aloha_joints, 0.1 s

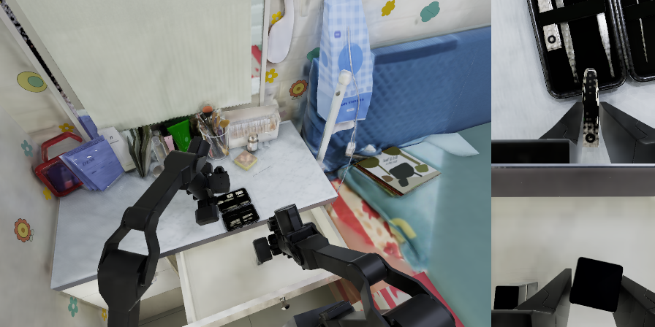R joints 8 83 23 0 3 4, 277 -199 -25, 49 2 -87, 6 -100 1, 19. L joints -27 133 113 -60 12 67, 423 -24 40, 6 -27 -96, -99 8 -8, 9. Camera 7 -15 747, 60 -16 -79, -26 -97 0
[-0.469, 2.318, 1.968, -1.042, 0.216, 1.178, 0.10, 0.143, 1.441, 0.393, -0.007, 0.047, 0.065, 0.22]

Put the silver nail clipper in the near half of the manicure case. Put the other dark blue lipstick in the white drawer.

[-0.499, 2.293, 1.921, -1.005, 0.218, 1.134, 0.00, 0.156, 1.518, 0.374, 0.079, 0.054, 0.084, 0.00]
